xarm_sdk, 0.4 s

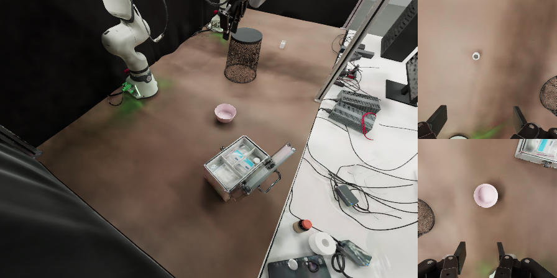R 540 -492 481, -15 10 -98, -7 -99 -9, 45. L 563 488 459, -8 -10 -99, 18 -98 8, 88. Camera 824 -1099 768, -30 49 -82, 85 53 1
right.set_servo_cartesian([539.8, -492.3, 480.9, -174.5, 9.2, -3.2])
right.set_gripper_position(435)
left.set_servo_cartesian([563.0, 487.6, 458.9, 175.3, 5.6, 9.9])
left.set_gripper_position(843)

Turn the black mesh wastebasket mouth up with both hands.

right.set_servo_cartesian([508.4, -442.0, 414.7, -163.7, 22.0, -13.6])
right.set_gripper_position(4)
left.set_servo_cartesian([539.1, 427.9, 398.0, 166.4, 19.8, 18.3])
